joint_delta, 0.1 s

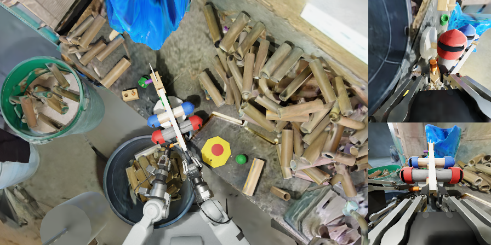R joints -73 71 -2 110 13 -12 14, 491 -5 146, 91 34 -25, 35 -94 0, 20. L joints 72 -72 -1 -111 -114 -26 -20, 500 68 106, 89 -23 -40, 44 17 88, 17. Camera 518 -3 1321, 8 0 -100, -2 -100 0

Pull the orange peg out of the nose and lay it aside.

R500500500500500500500480 L506507493497493506504483
